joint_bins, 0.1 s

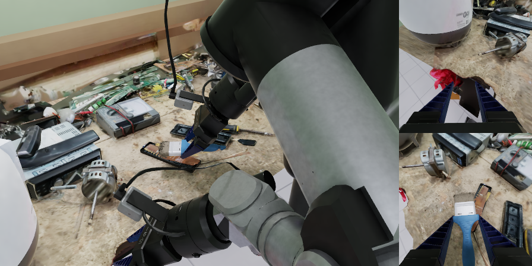R joints -77 -30 102 -117 -15 63 0, 308 63 69, 48 43 -77, 67 -75 0, 58. L joints 50 32 -25 -131 -59 47 -1, 172 348 59, 71 39 -59, 47 -88 -1, 55. Camera -225 549 637, 57 -58 -59, -71 -70 0

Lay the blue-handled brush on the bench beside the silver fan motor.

124 130 130 131 128 118 121 42 128 128 128 128 128 128 128 139
